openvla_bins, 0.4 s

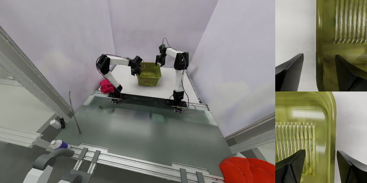R 266 -334 1090, -6 17 98, 98 17 3, 54. L -11 -201 1013, 15 7 99, 99 -4 -15, 54. Camera 687, 1 -73 -69

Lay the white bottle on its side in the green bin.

130 117 102 129 127 128 148 127 119 98 130 129 127 147
